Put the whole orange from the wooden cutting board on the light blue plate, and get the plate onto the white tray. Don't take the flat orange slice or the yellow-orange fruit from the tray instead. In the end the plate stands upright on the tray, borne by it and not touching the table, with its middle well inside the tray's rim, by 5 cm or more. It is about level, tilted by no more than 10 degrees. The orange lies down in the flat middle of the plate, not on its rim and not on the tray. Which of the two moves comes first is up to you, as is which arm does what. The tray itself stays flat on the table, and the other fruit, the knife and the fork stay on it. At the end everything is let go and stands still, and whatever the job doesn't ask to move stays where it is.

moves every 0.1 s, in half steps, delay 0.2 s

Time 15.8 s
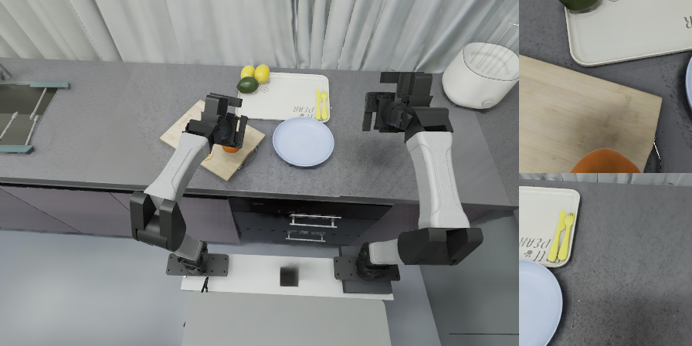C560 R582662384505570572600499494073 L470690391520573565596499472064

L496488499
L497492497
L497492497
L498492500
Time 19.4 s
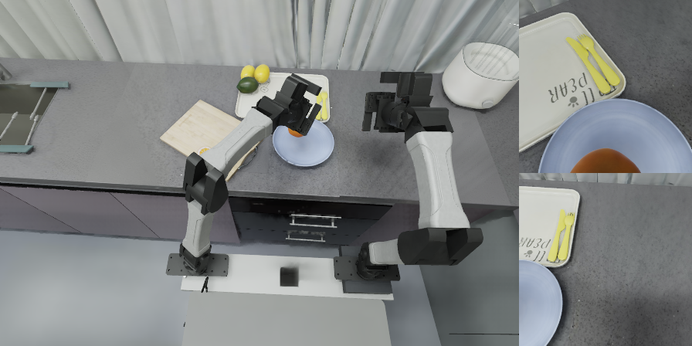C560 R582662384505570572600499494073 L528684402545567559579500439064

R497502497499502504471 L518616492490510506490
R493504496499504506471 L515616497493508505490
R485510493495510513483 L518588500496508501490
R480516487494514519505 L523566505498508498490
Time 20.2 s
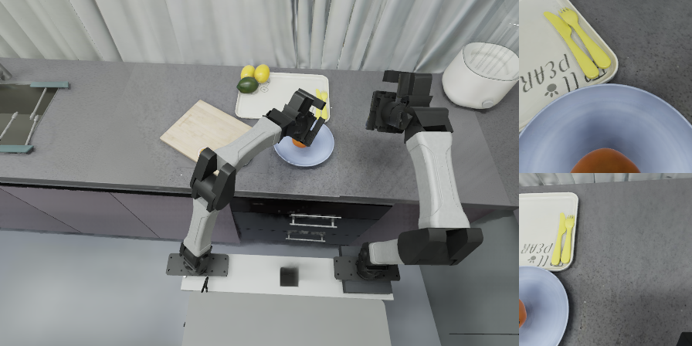C560 R580662384504570571599508487043 L531700402544571555578500437064

R451552461478532544500 L512536492496508501510
R450552458478532544500 L509530488496508501500
R450550458478534544500 L499510477493508503500
R448550458478532546500 L492488470493508503500
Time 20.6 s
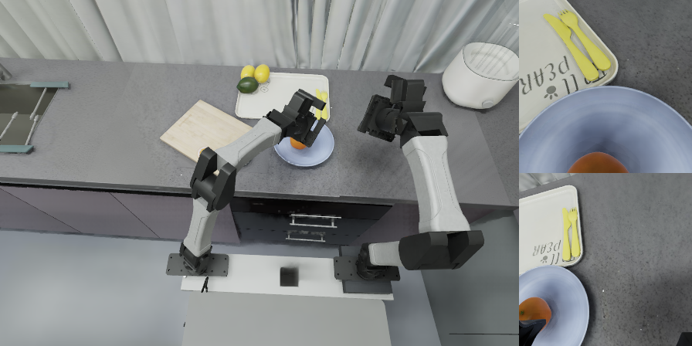C560 R574667380500574567592527470043 L532700402545570556578500437074

R449546460478530544500 L482462459494508501500
R452544465478528542500 L472436449494506501500
R456538468482524537500 L472426449496506499500
R457536470482522535500 L456428449496502499500
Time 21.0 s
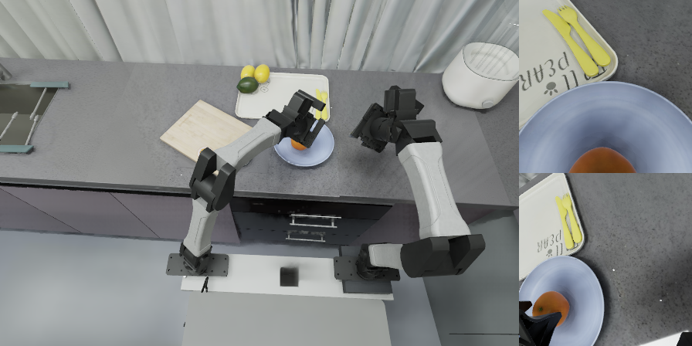C560 R568671376496577563580541455043 L530698400544571555577501437074

R459534471484522533500 L443438453496498501500
R459532473484520533500 L432452454493496503500
R458532475486520534500 L415474457491492502500
R458530478488520534500 L400496462489486504500
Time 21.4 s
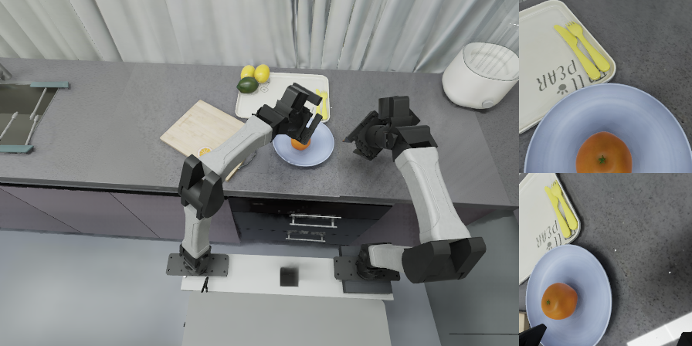C560 R563675373491580559568548444043 L525684395547567557577500437074

R460530479489520532500 L395512465489484506500
R459528481488520534500 L399512468489484506500
R459526483488522534500 L403506468491484504500
R459526483488522534500 L404504469491482502500
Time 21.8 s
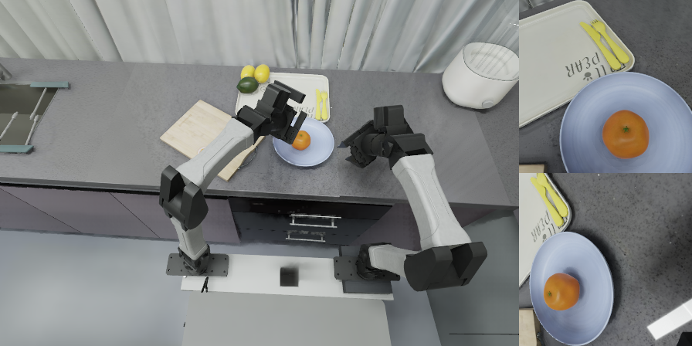C560 R558679370486581557555554436043 L511681391542568561582500443074

R456532486489520532500 L403502468493482503500
R457534491491520533500 L407504467491482502500
R460536493491518531500 L415508469491484502500
R468528497492514525500 L437514472489490502500
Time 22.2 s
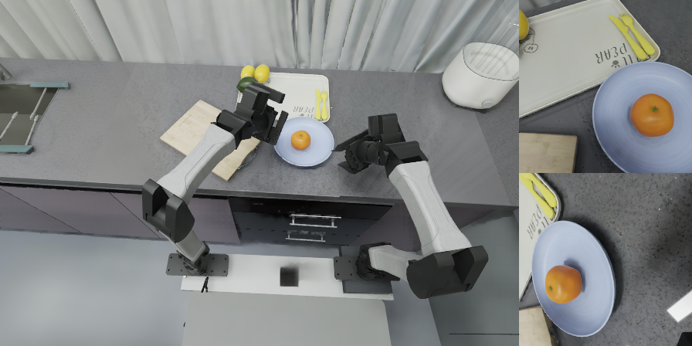C560 R553682368481581555540558429043 L497678388537566565587500451074

R474526509496510518500 L449520472489492502500
R476528515497506512500 L457522474489494504500
R478534518498504510500 L460524475489494504500
R480540516494502507500 L464520476489496502500
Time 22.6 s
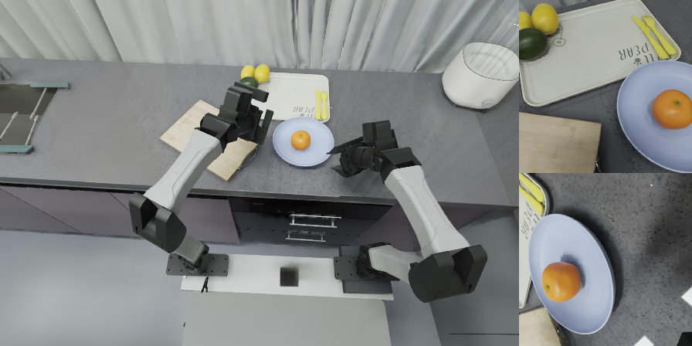C560 R550685369478580556531560426043 L488676387533566568590500456074

R484542515493500505500 L468520477489496502500
R485544513491500504500 L472522478489498502500
R486542509491500502500 L475522476489498502500
R486542507491500502500 L477522476489500504500
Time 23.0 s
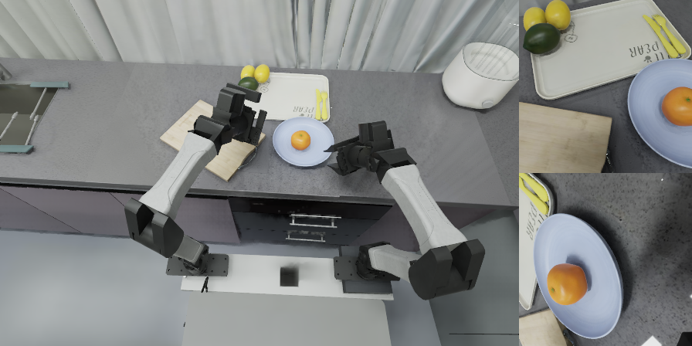C560 R549687371477579557529562427043 L484675386530565569592500460074

R486542507491500502500 L475522476489500502500
R489540504491500502500 L480522477489500502500
R490538500491500502500 L484524478487502501500
R493534496492500500500 L492524480487504501500
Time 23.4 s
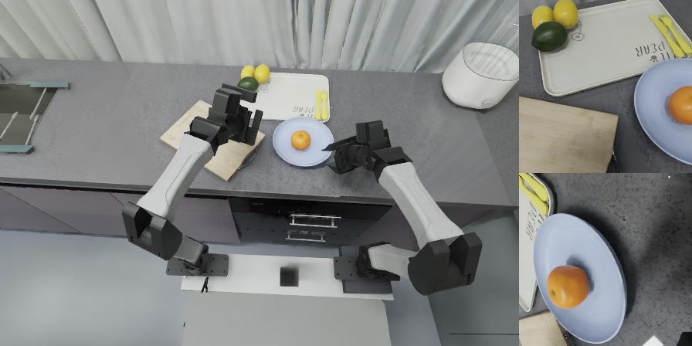C560 R548688373477579557528562427043 L482675386529565570592500462074

R493532494492500500500 L494524480487504501500
R493532494492500500500 L496524481489504502500
R493532492490500500500 L496522481489504502500
R495530493490500500500 L498520483489504502500
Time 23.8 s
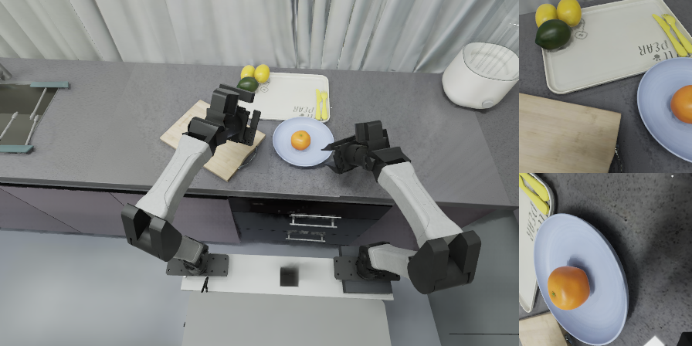C560 R547689374476578558528562427043 L481675385529566570592500462074

R499518496494500501500 L497514487493502503500
R500508498 L499508494
L498504498
hold
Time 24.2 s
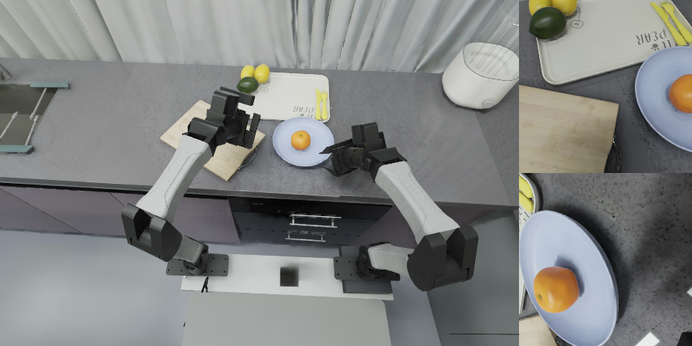C560 R547693373476581554528559424043 L480678383529569566592499461074

hold
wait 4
R497506503
R496512507
R493532521
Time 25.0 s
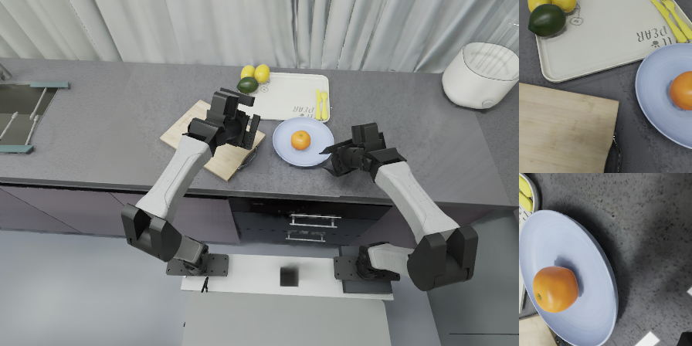C560 R547693373476580554528559425043 L480678383529569566592499461074

R489548530
R486560538
R485560542
R484546537506500501490
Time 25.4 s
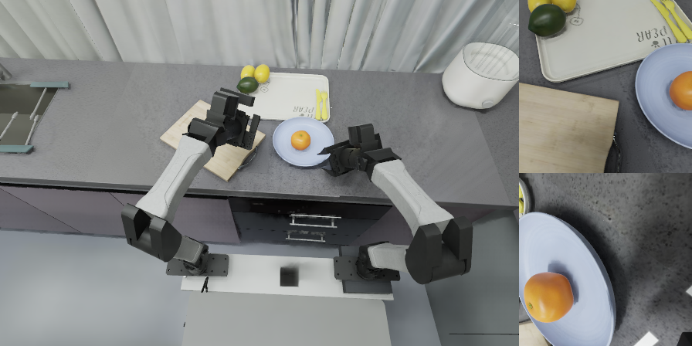C560 R546701376476582552528557423043 L480678383529569566592499461074

R484534533508500502490
R488526526508500500489
R491524521508500500500
R495522513506500499491
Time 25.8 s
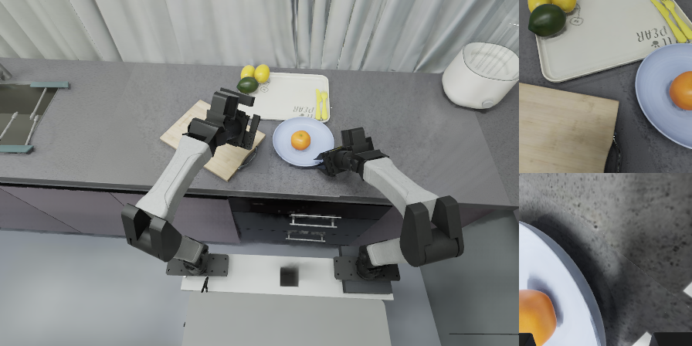C560 R544709380476582552528557423033 L480678383529569566592499461074

R496520507
R496512507504500499493
R496508509
R496510507502500498493
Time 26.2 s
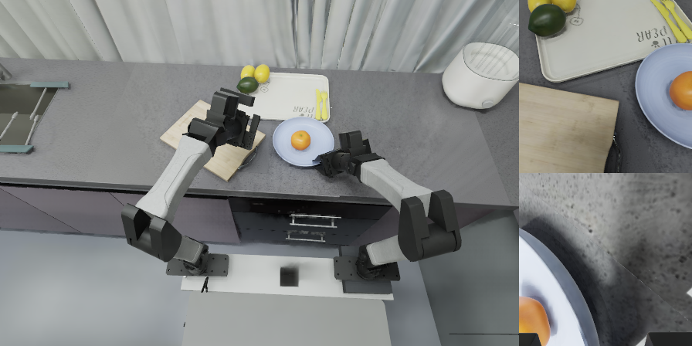C560 R544712381475581554528559424022 L480678383529569566592499461074

R496510507
R497510503500500498484
R498508502498500498487
R498510498497500497492
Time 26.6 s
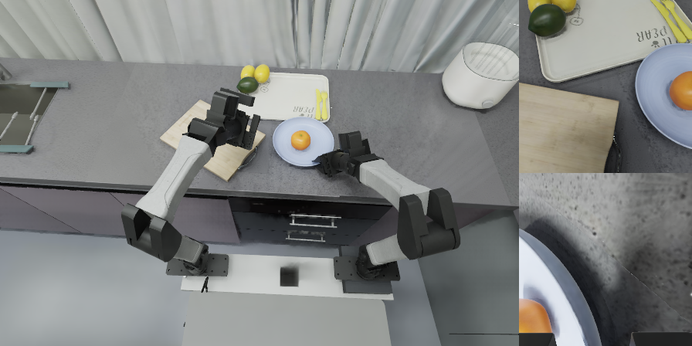C560 R544712383475579556527561425009 L480678383529569566592499461074

R499512494497500497492
R499512494497500497492
R499512494
R501512494
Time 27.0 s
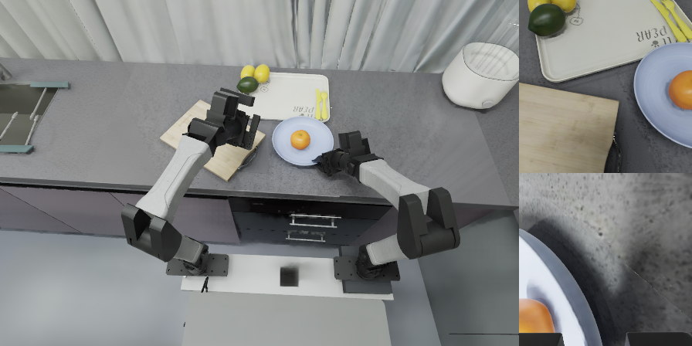C560 R543712383475579556527561426009 L480678383529569566592499461074

R501510494
R503510495
R503502495
R504494493
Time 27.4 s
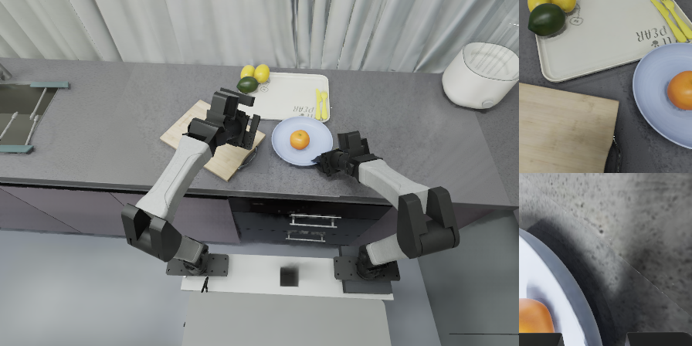C560 R543712383474579556527561426009 L480678383529569566592499461074

R503472495
R503450495500500498492
R503430495
R503414495504500501492
R503414497506500501492
R502420502510500502492
R500428508512500503493
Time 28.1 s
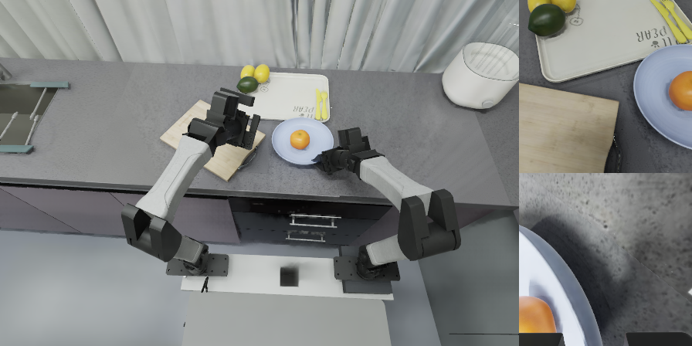C560 R543708381475582552528558423008 L480678383529569566592499461074

R499436512514500503493
R499438514516500503493
R499438514516500503493
R499438514516500503493
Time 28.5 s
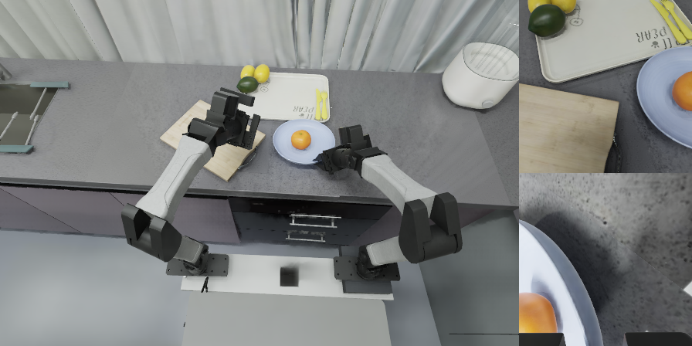C560 R543707380476582551528556422008 L480678383529569566592499461074

R499438516516500503493
R499444516516500503493
R498458518514500503493
R497472516512500503493
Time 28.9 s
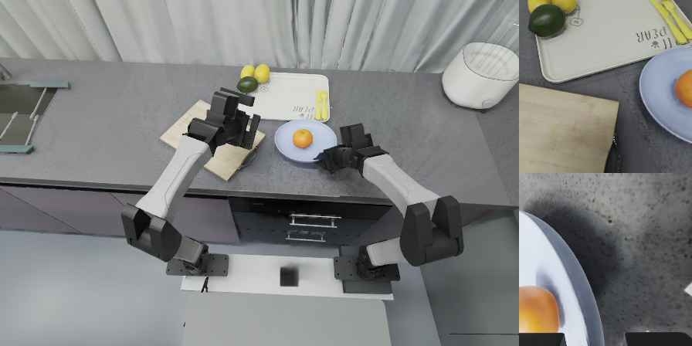C560 R544703380476582553528558423008 L480678383529569566592499461074

R497482512508500502493
R498490510506500501493
R498490510506500501493
R498490510
